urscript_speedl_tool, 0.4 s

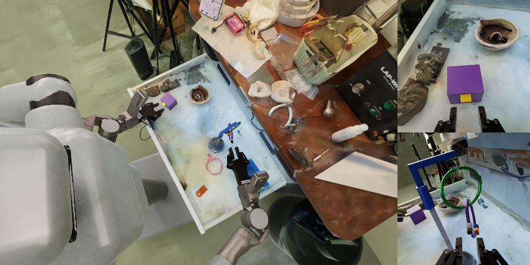R 139 805 133, -22 15 96, 94 29 17, 20. L -181 874 339, 59 58 56, 69 -1 -72, 30. Camera 924, 0 97 25, 100 0 0

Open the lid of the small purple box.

speedl(in_tool([0.000, 0.000, 0.000, 0.00, 0.00, 0.00]), a=5) # right
rq_move(181) # right
speedl(in_tool([-0.023, -0.003, 0.009, 0.00, 0.00, 0.00]), a=5) # left
rq_move(146) # left
